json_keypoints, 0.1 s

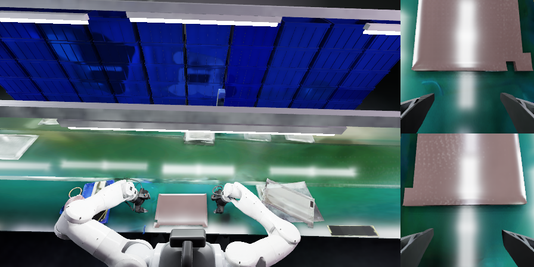R 352 -154 92, 0 37 -93, 100 2 1, 79. L 346 304 94, 1 -37 -93, -100 -2 0, 79. Camera -70 -26 1259, 68 -1 -73, 1 -100 3
{"right": {"points": [351.8, -198.4, 203.6, 302.2, -154.8, 91.8, 401.3, -153.3, 92.4]}, "left": {"points": [345.5, 348.5, 205.3, 297.1, 303.4, 93.7, 395.6, 305.0, 93.9]}}

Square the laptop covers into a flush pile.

{"right": {"points": [351.8, -197.7, 205.4, 302.0, -153.9, 93.7, 401.5, -152.3, 94.3]}, "left": {"points": [344.9, 348.5, 206.1, 295.9, 303.2, 94.6, 395.3, 304.8, 94.6]}}
